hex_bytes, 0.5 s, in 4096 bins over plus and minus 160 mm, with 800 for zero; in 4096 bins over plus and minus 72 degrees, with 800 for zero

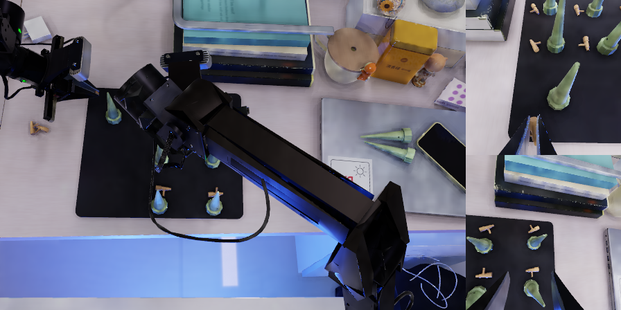R 28 703 372, 22 76 61, 96 -29 2, 40. L -176 802 448, 77 64 2, 4 -1 -100, 7. Camera 849, 10 92 38, 99 -11 0

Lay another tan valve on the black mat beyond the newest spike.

711B668BF82D73D6AC8BC8567FE9BB800800800FFF
